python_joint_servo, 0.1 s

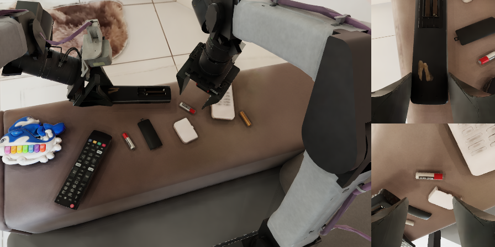R joints 2 110 82 -55 1 51, 362 -191 64, 12 -1 -99, -75 -66 -8, 59. L joints -13 135 106 -57 59 85, 419 -1 53, -17 -85 -51, -98 19 1, 46. Camera 68 5 578, 39 -26 -88, -30 -94 15
right.servo_j([0.038, 1.925, 1.428, -0.952, 0.015, 0.886])
right.gripper.move(0.059)
left.servo_j([-0.232, 2.363, 1.851, -0.993, 1.038, 1.482])
left.gripper.move(0.046)

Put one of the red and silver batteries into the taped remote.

right.servo_j([0.033, 1.973, 1.472, -0.971, 0.001, 0.901])
left.servo_j([-0.219, 2.371, 1.828, -0.972, 1.032, 1.496])
left.gripper.move(0.030)
